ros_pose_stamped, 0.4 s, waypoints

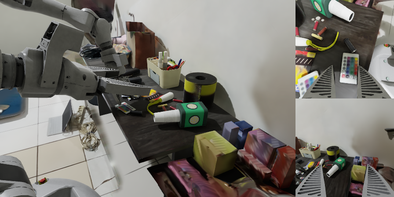R 344 -259 303, 94 0 -34, -1 -100 -2, 119. L 549 74 40, 5 -44 -90, -99 -11 0, 66. Camera 70 -648 514, 57 67 -48, 76 -65 0
right_pose: {position: {x: 0.3440, y: -0.2589, z: 0.3027}, orientation: {x: -0.820, y: 0.011, z: -0.573, w: 0.005}}
right_gripper: {position: 0.1189}
left_pose: {position: {x: 0.5486, y: 0.0742, z: 0.0404}, orientation: {x: 0.726, y: -0.649, z: 0.170, w: 0.153}}
left_gripper: {position: 0.0662}

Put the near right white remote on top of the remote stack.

left_pose: {position: {x: 0.5347, y: 0.0649, z: 0.0342}, orientation: {x: 0.698, y: -0.678, z: 0.165, w: 0.160}}
left_gripper: {position: 0.0675}
